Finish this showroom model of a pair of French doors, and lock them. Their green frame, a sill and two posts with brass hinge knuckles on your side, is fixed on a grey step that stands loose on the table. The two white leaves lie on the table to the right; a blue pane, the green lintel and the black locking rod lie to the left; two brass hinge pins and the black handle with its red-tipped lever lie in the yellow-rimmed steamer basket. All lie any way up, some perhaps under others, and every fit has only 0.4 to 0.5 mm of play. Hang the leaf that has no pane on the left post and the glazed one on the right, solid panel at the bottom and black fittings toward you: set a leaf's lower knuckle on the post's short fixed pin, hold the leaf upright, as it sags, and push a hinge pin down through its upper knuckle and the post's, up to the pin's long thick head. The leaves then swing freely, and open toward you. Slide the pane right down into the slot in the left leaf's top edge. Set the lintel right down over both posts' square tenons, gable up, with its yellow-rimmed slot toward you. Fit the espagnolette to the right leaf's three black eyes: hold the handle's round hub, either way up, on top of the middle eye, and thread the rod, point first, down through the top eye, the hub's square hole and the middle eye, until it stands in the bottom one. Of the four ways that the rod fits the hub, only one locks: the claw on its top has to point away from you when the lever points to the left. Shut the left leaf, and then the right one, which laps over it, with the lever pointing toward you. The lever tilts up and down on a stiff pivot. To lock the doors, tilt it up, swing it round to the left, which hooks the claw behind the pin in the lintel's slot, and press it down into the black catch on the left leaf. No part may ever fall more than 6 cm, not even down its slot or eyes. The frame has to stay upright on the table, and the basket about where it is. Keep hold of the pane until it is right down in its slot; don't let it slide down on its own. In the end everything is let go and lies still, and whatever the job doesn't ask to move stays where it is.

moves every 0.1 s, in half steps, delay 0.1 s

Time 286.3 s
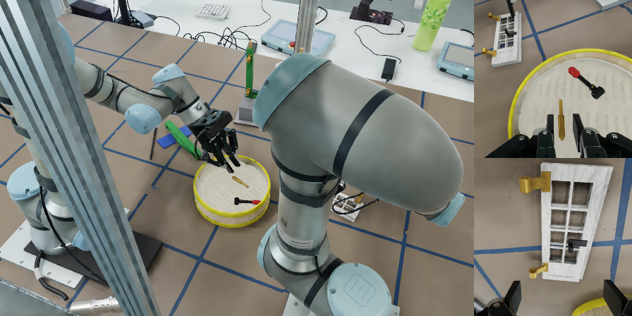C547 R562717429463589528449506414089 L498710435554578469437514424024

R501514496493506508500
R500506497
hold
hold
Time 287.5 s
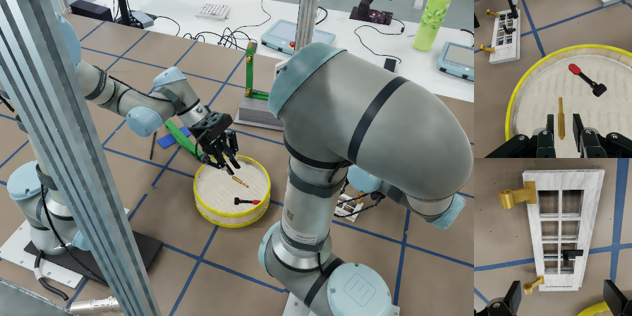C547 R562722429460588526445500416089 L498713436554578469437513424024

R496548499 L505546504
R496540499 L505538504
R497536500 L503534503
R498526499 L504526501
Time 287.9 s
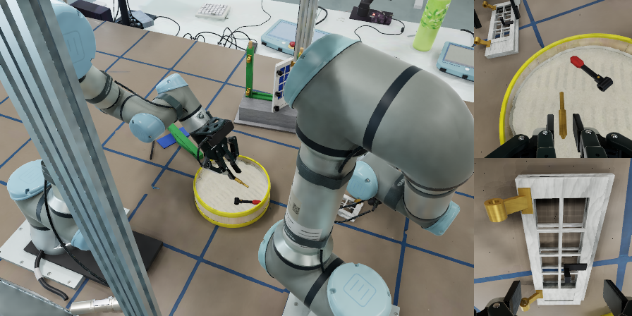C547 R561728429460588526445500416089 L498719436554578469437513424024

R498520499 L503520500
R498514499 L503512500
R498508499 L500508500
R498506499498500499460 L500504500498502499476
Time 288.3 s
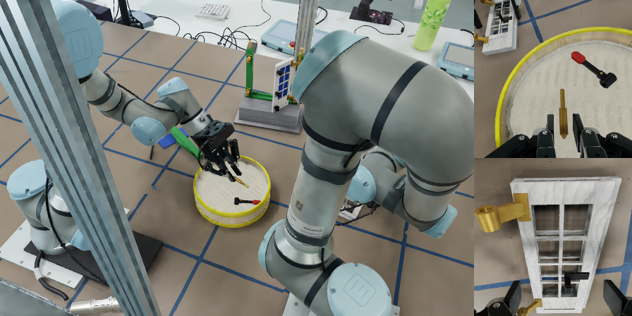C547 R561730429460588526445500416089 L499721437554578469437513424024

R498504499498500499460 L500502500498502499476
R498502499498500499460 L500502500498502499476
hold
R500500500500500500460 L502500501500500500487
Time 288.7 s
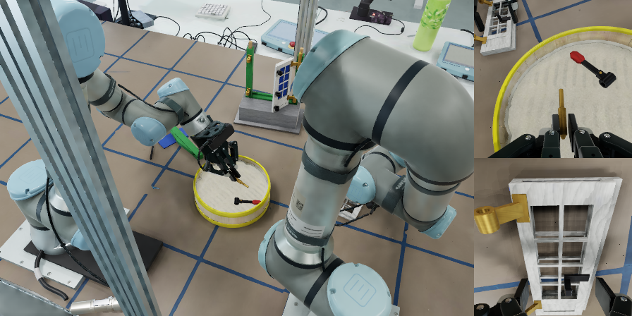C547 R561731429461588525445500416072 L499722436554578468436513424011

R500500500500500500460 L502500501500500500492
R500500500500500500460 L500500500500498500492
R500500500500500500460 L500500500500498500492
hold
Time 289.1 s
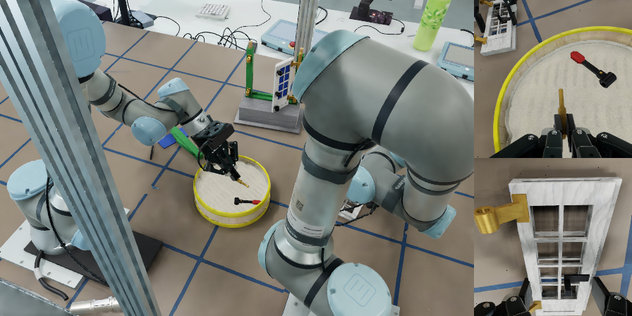C547 R561731429461588525445500416069 L499722436554578468436513424009

hold
hold
hold
hold
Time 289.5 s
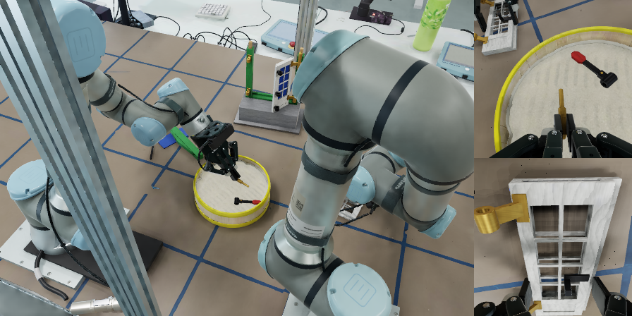C547 R561731429461588525445500416069 L499722436554578469437513424009

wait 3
L500482500
L500464500
L500430506508510497492
L501400511517518493492
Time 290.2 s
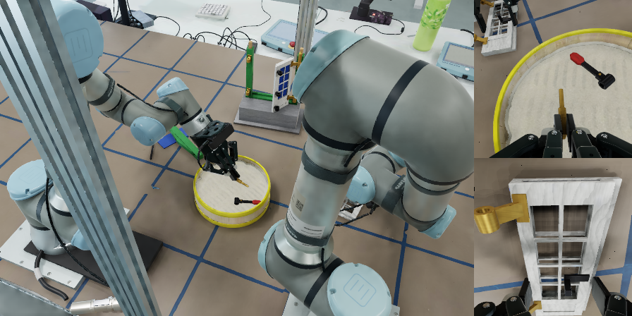C547 R561731429461588525445500416069 L499721436554578468437513424009

L500376543539540483492
L499360571557558475492
R500482500 L498354605572576467492
R500466500 L497354628581586462492
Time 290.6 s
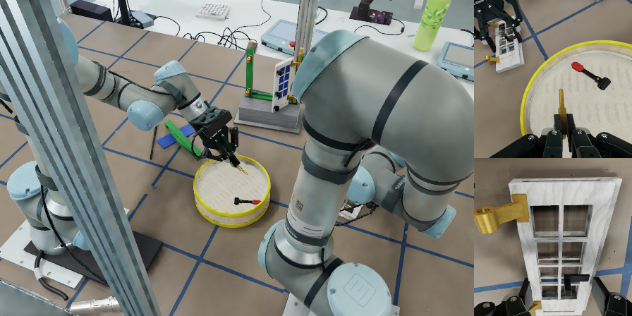C547 R561731429461588525445500416069 L499707440554579471428526436009

R499432502501496493490 L495358645585592461492
R498402506502492486490 L494362655588594460492
R471388527502482464490 L495366660589594459492
R442380550502470446490 L495368663589596459492
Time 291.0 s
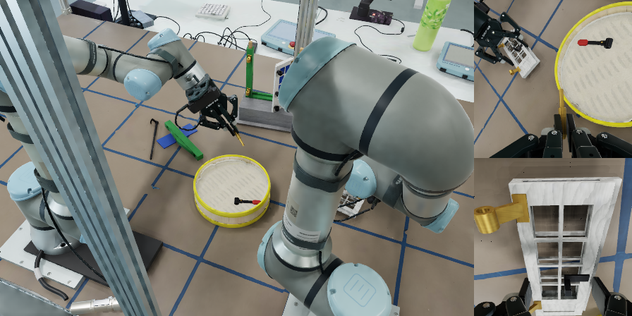C547 R561724429463589525446501416069 L498691456558579477418554479009

R411388577503462430490 L494368665589596459492
R388398594503456420490 L494370665589596459492
R377408613505452416490 L494372665589596459492
R372416627506450415490 L494372665591596457492
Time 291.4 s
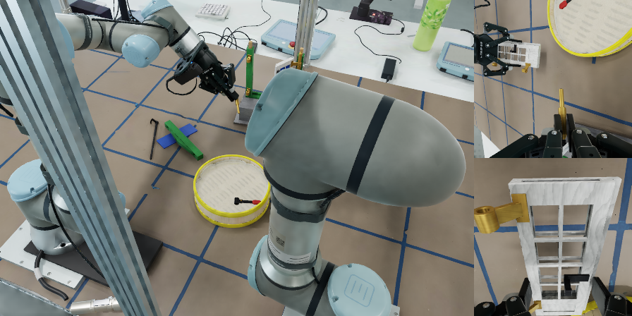C547 R552712436484597520462512409069 L498675476563576482431565533009

R376426641506450412490 L494372665591596457492
R381430651506450412490 L495372666591594457492
R390434662506450412490 L497374667591594457492
R396436670506450412490 L498376669591594457492
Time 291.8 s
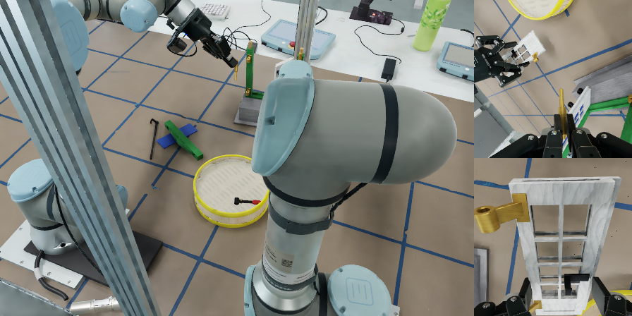C547 R538703452515597521488523403069 L497660496569570483465553577009

R405440675503450412490 L513398661589594459492
R414444680503450412460 L525420653588592460492
R421448684501448411460 L541472608574576467492
R500500500500500500460 L500500500500500500492
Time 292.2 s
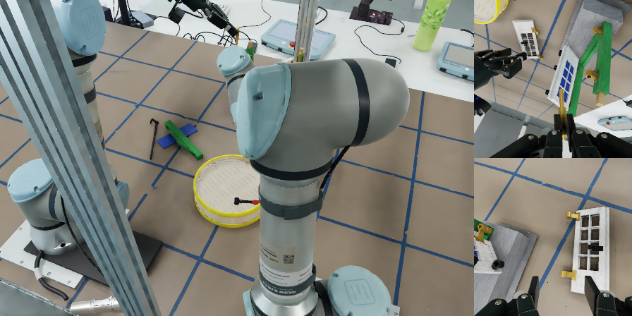C547 R527696472544585529517523404051 L498648515573565480507523597009

R500500500500500500460 L500500500500500500492
R513508467500510516461 L492500482488488505492
R508504475499508513477 L492496485489490506492
R503500487500504506485 L494496492495494503492
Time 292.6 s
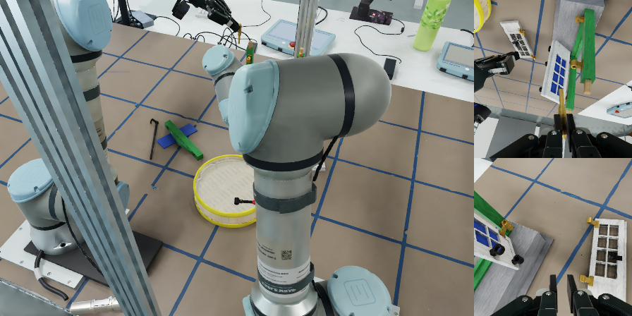C547 R526696476548582531523522405012 L499648518574564479514516598009

R502500494500502503490 L497496497
R501498496 L498498499
hold
hold
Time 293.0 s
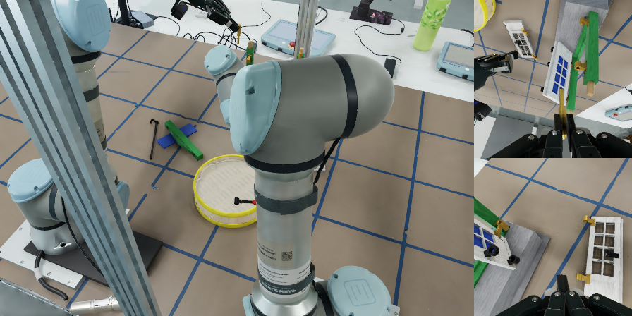C547 R526696475547583530521522405000 L499648517573565479512518598009

hold
hold
hold
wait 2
R510510495496500507540
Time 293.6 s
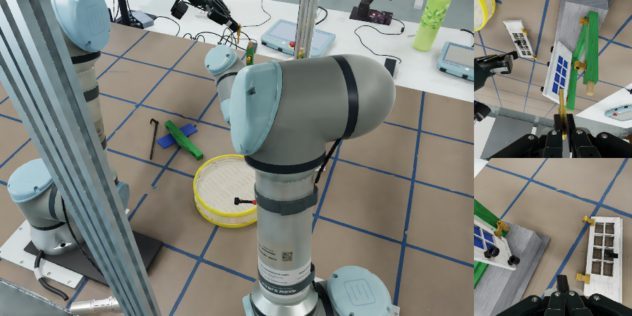C547 R526695475547583530521523405000 L499647517573565479512518598009

R519516487493502517540
R537532476487504533540
R552542466480506547540
R568556453474508563540
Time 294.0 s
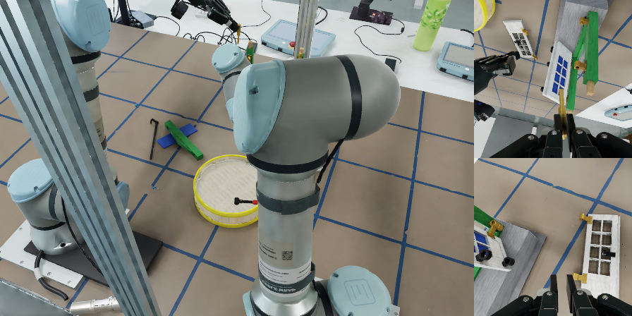C547 R528697474542587527519521404021 L499647517573565479512518598009

R579566444471510573540
R583578439467512580540
R583584439467512583540
R568586450468512579538
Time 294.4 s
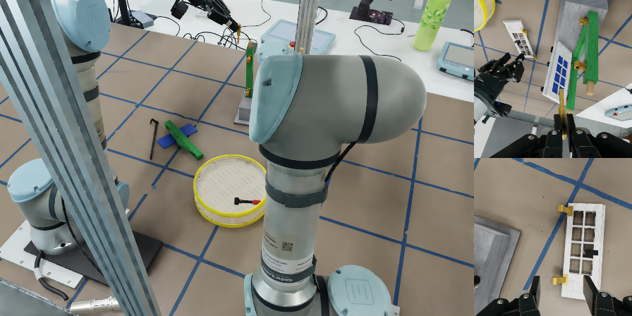C547 R537706468517598514510513401059 L499647517573565479512518598009

R554584460473510573523
R534576474478508558512
R520568483483506544510
R509548489489504528500
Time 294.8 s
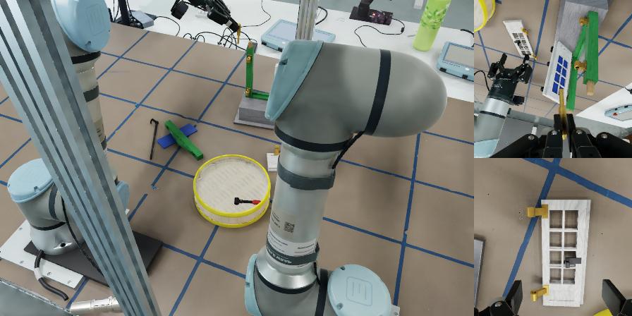C547 R544715462487599503504503400088 L499647517573565479512518598009

R504532495494502516500
R501518498498502509500
R502510501
R500506500
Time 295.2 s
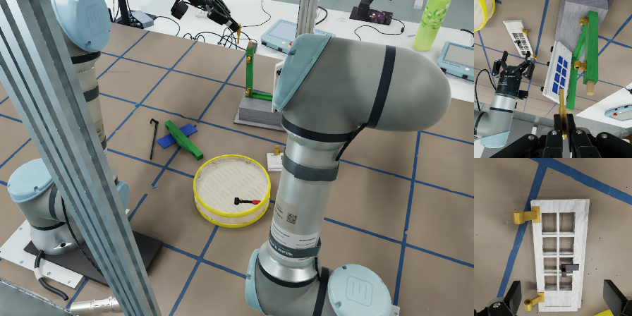C547 R545720461478598499502500400089 L499647517573565479512518598009

R500504500
hold
hold
hold
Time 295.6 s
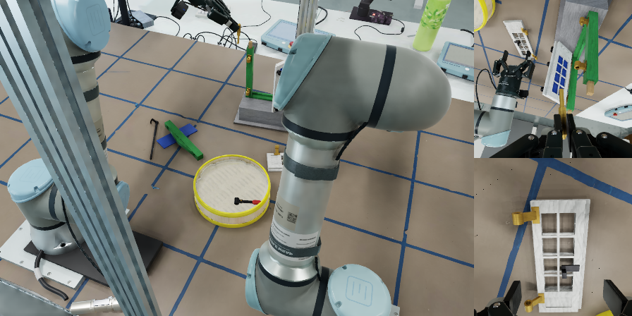C547 R545720461477597500502500400089 L499647517573565479512518598009

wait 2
R500514500
R500530500
R498542499
R498548499
R498548499
R498546499
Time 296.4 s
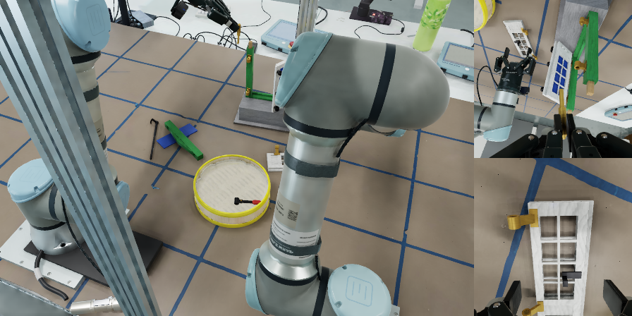C547 R545725461477597500502500400089 L499647517573565479512518598009

R500540500
R500534500
R500526500
R500520500
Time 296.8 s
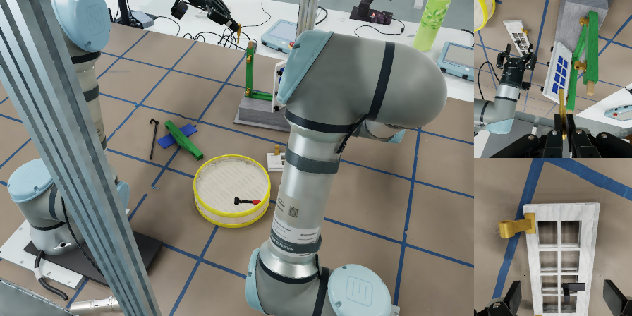C547 R545730461477597500502500400089 L499647517573565479512518598009

R500512500
R500506500
R500504500500500500460
R500502500500500500460
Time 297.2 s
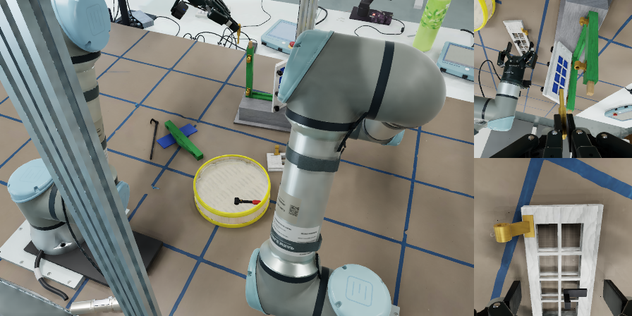C547 R545732461477597500502500400089 L499647517573565479512518598009

R500500500500500500460
hold
R500500500500500500460
R500494497500500500460
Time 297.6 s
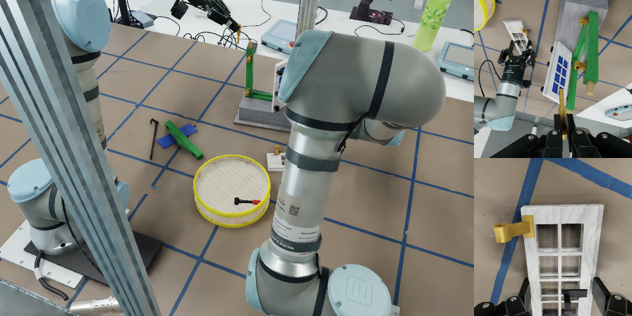C547 R545732461477597500502500400069 L499647517573565479512518598009

R500492497500500500460
R501494498500500500460
R500494500
R500496500
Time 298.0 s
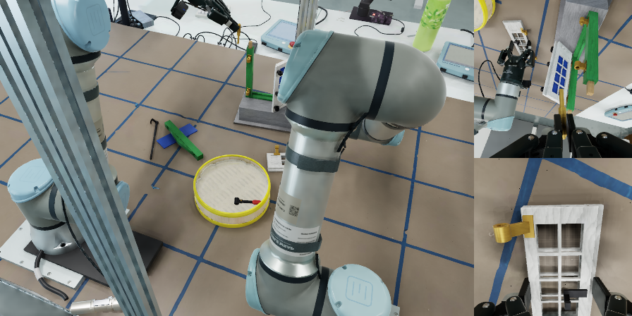C547 R545731461477597499502500400069 L499647517573565479512518598009

R502496501
hold
hold
hold
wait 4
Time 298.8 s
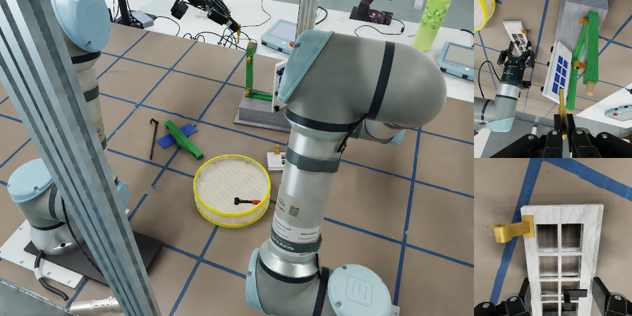C547 R545731461477597499502500400069 L499647517573565479512518598009

hold
R498482499 L495486509505506497492
R498464499 L488472519510510495492
R498432499502492491490 L500478527519520490492
R497408500507486483490 L513488533526528486492
R483394507515470462490 L533520523526530486492
R468386512523458446490 L547548510526528486492
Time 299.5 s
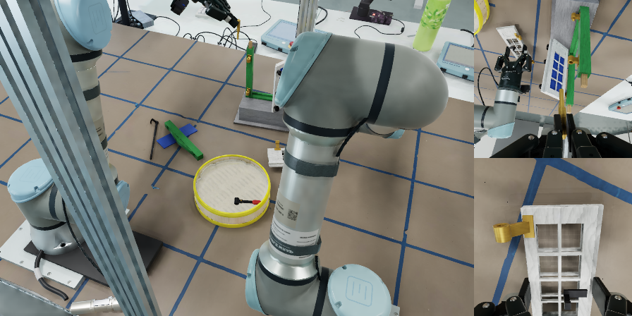C547 R545724461480598500504501400069 L499645520574564478519511598009

R446390522528450432490 L552558498519522490492
R430394529532446424490 L549560493514514493492
R416400541536446420490 L535548491505508497492
R408404550536448417490 L522532493
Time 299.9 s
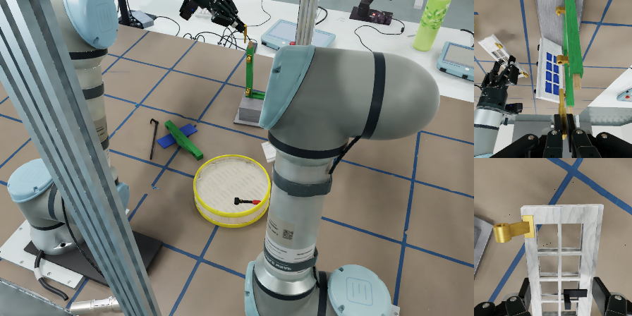C547 R540711463505599509525507403069 L504650520575562477529501596009

R409408567539452417490 L512518495
R412410582540454415490 L507510495
R421416599540460415490 L504506495
R428418612541464414490 L503504497
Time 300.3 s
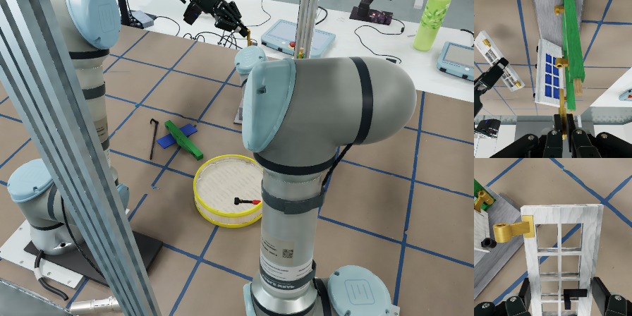C547 R530700471535589528547509412069 L506653520575562476530500595009

R437422626543472415490
R444426637546478415490
R453432648546486418490
R459440653547494419490
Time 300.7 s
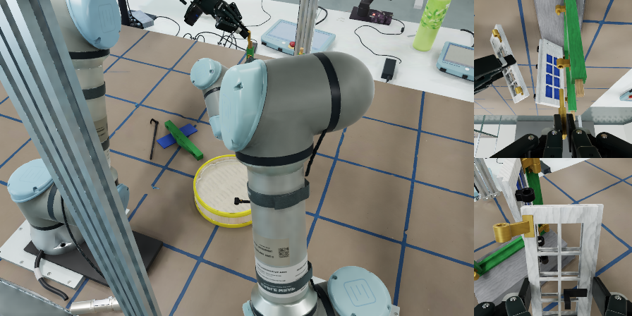C547 R522691487558565548561504421069 L507654520575562476530501595009

R474460648545500428490
R488480638543506436490
R499500611531508455490
R508514587519506472490
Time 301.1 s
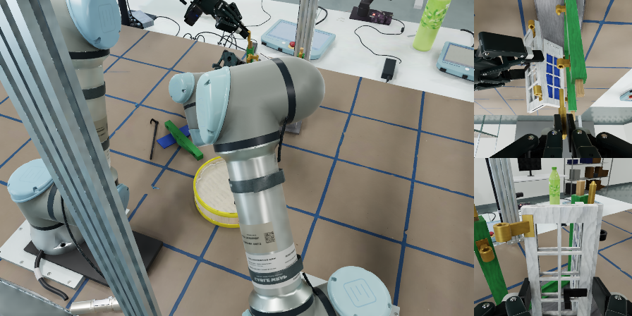C547 R519684506573534560563500423069 L507654519575562476530501595009

R508516555510506485490
R508514534507502492490
R505510518
R502506510
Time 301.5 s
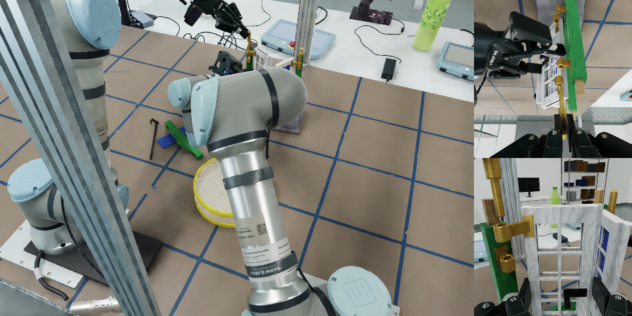C547 R520685514577524560562500421069 L507654519575562476530501595009

R502506504
R502504501
hold
hold
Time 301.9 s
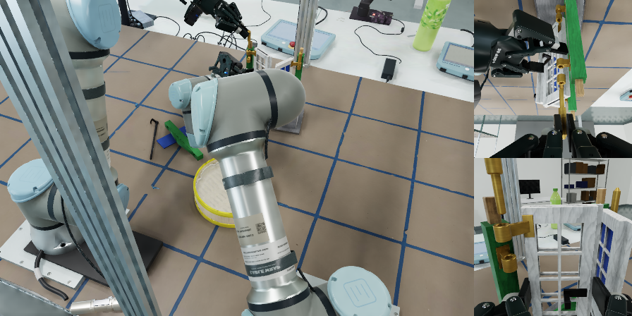C547 R520686515577522560562500421069 L507654520575562476530501595009

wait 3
R498502499
R498504499
R500506497
R500506497
R498508499
R500508500
R500508500
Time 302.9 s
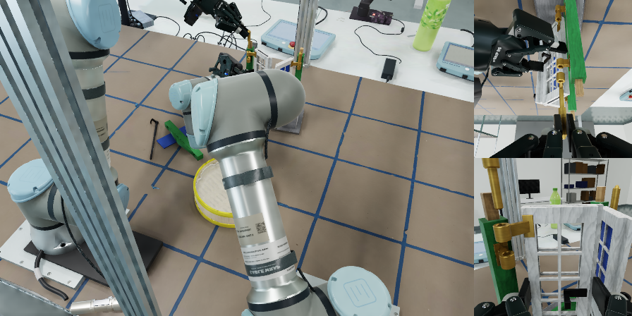C547 R520687514577523560562500421069 L507654520575562476530501595009

R500508500
R500508500
R500508500
R500508500
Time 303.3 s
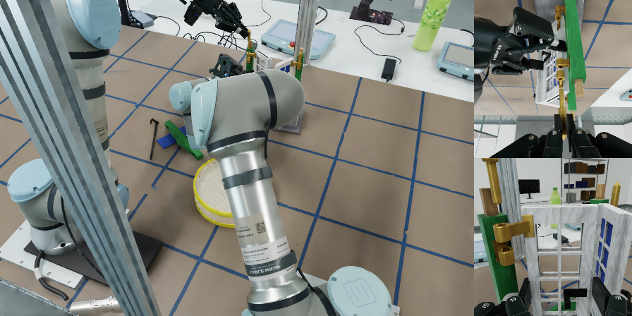C547 R520688514577523560562500421069 L507654520575562476530501595009

R500506500
R499506502
R499506502
R499506502
